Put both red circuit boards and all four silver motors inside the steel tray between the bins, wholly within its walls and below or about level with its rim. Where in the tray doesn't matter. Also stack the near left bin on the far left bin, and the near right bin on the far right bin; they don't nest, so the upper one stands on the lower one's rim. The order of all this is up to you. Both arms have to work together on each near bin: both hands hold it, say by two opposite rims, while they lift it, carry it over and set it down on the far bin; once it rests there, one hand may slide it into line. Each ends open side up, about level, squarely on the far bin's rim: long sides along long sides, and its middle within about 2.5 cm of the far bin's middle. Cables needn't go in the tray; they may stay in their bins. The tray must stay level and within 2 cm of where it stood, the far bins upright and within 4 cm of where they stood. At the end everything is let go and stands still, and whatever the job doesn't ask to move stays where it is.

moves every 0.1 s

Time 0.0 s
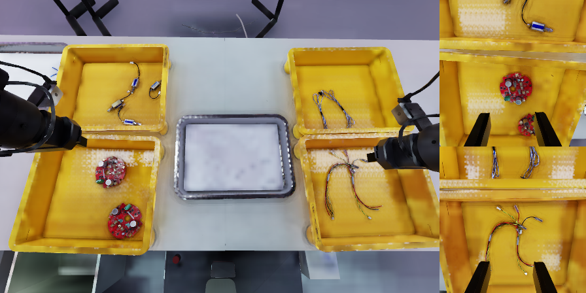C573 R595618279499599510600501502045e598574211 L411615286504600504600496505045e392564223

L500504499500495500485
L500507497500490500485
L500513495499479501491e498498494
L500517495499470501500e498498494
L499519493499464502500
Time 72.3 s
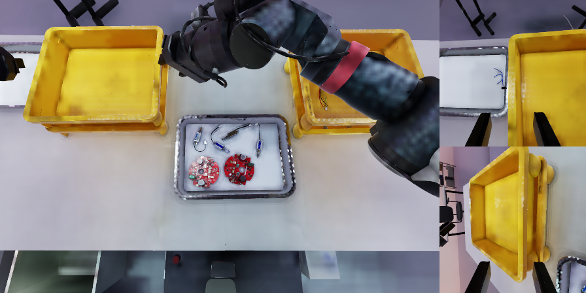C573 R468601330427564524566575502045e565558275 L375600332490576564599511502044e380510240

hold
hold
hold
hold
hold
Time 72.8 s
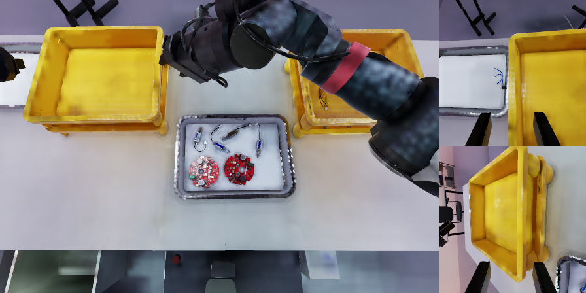C573 R468601330427564524567575502045e566558275 L375600332490576564599511503044e380510240

hold
hold
hold
hold
hold
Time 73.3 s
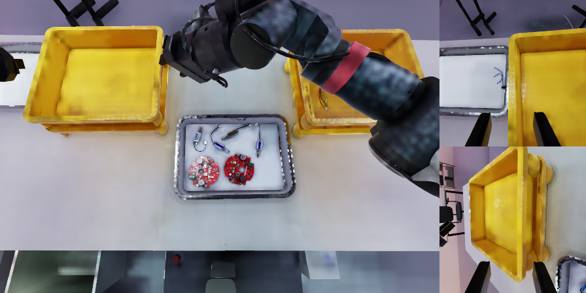C573 R468601330427564524567575502045e566558275 L375600332490576564599511503044e380510240

hold
hold
hold
hold
hold
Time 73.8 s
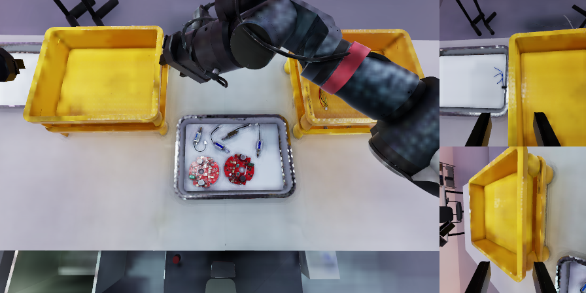C573 R468601330427564524567575502045e566558275 L375600332490576564599511503044e380510240

done
